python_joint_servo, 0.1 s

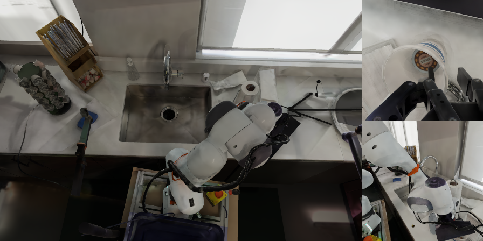R joints -64 16 22 -139 -2 168 -109, 425 -356 94, 23 -10 -97, -89 38 -25, 38. Camera -188 -7 1278, 43 6 -90, 18 -98 2
arm.servo_j([-1.115, 0.283, 0.382, -2.421, -0.037, 2.935, -1.905])
arm.gripper.move(0.038)

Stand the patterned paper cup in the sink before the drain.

arm.servo_j([-1.106, 0.290, 0.376, -2.403, -0.044, 2.925, -1.896])
arm.gripper.move(0.009)
